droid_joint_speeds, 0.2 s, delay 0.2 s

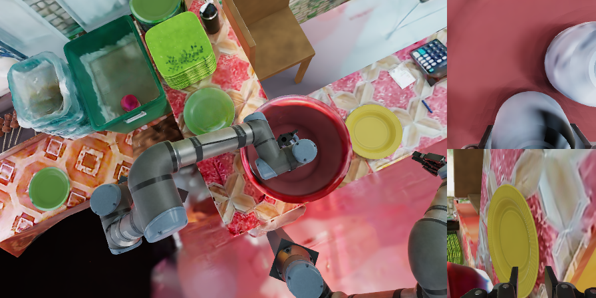R joints -125 -132 -85 -74 146 -24, 574 -683 270, 32 79 -53, -20 -49 -85, 30. L joints -137 -131 -77 -62 90 -103, 395 -234 225, -1 0 -100, 82 -57 0, 75. Camera 219 -114 1382, 11 14 -98, 35 -93 -10

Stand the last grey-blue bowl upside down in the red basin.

[0.00, 0.00, 0.00, 0.00, 0.00, 0.00, 0.66, 0.00, 0.00, 0.00, 0.00, 0.00, 0.00, 0.59]
